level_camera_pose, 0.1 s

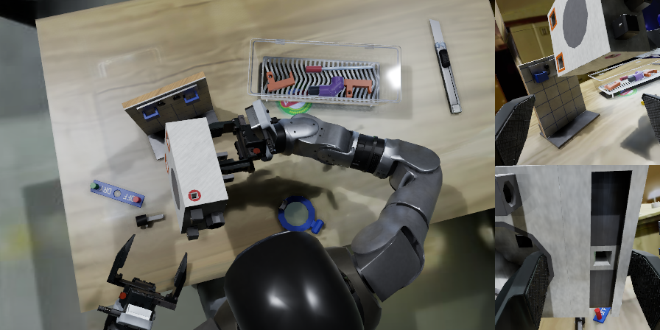R -70 730 145, -94 -25 -21, -28 27 92, 54. L -139 769 -6, 37 -20 91, 91 25 -32, 82. Camera 931, 0 99 17, 100 0 0
R482683286406475479472527592054 L465692248537480591591525468082

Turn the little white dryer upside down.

R483678287407466484473530592014 L467689252539475589590530469082
